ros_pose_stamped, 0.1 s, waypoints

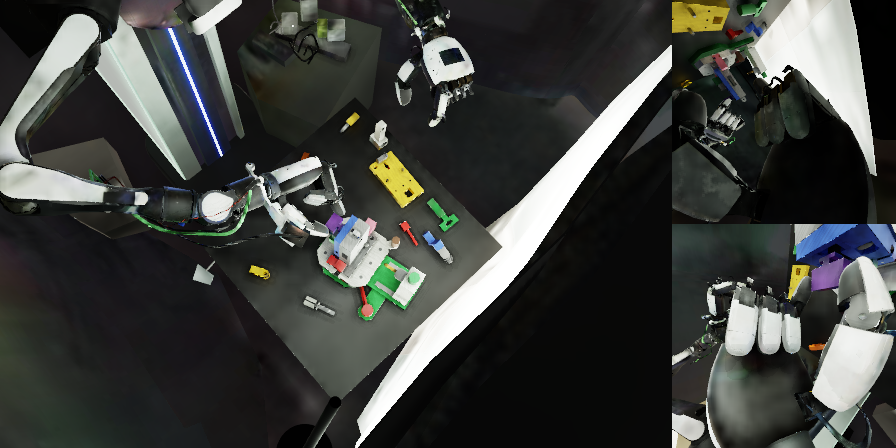R 461 -54 157, 49 7 -87, 13 -99 -1, 30, tips 37 102 70, 39 46 75, 22 74 5, 36 74 -9, 47 74 -25. L 419 240 146, 8 -88 -46, 98 -2 21, 59, tips 43 -115 77, 41 -29 81, 28 -73 16, 41 -70 3, 56 -67 -11. Camera 691 -271 1244, -19 19 -96, 70 71 0
right_pose: {position: {x: 0.4610, y: -0.0543, z: 0.1566}, orientation: {x: -0.964, y: -0.059, z: -0.257, w: 0.022}}
right_gripper: {position: 0.0300}
right_thumb: {thumb_x: 0.0366, thumb_y: 0.1015, thumb_z: 0.0695}
right_index: {index_x: 0.0394, index_y: 0.0456, index_z: 0.0750}
right_middle: {middle_x: 0.0217, middle_y: 0.0742, middle_z: 0.0048}
right_ring: {ring_x: 0.0362, ring_y: 0.0737, ring_z: -0.0093}
right_little: {little_x: 0.0471, little_y: 0.0740, little_z: -0.0250}
left_pose: {position: {x: 0.4188, y: 0.2397, z: 0.1460}, orientation: {x: 0.649, y: 0.556, z: -0.301, w: 0.423}}
left_gripper: {position: 0.0594}
left_thumb: {thumb_x: 0.0428, thumb_y: -0.1148, thumb_z: 0.0770}
left_index: {index_x: 0.0414, index_y: -0.0294, index_z: 0.0806}
left_middle: {middle_x: 0.0279, middle_y: -0.0727, middle_z: 0.0164}
left_ring: {ring_x: 0.0413, ring_y: -0.0702, ring_z: 0.0027}
left_little: {little_x: 0.0558, little_y: -0.0674, little_z: -0.0115}

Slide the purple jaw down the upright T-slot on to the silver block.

right_pose: {position: {x: 0.4655, y: -0.0532, z: 0.1566}, orientation: {x: -0.965, y: -0.056, z: -0.257, w: 0.020}}
right_gripper: {position: 0.0000}
right_thumb: {thumb_x: 0.0366, thumb_y: 0.1016, thumb_z: 0.0695}
right_index: {index_x: 0.0394, index_y: 0.0455, index_z: 0.0750}
left_pose: {position: {x: 0.4194, y: 0.2391, z: 0.1450}, orientation: {x: 0.650, y: 0.559, z: -0.298, w: 0.420}}
left_gripper: {position: 0.0623}
left_thumb: {thumb_x: 0.0429, thumb_y: -0.1141, thumb_z: 0.0770}
left_index: {index_x: 0.0414, index_y: -0.0299, index_z: 0.0806}
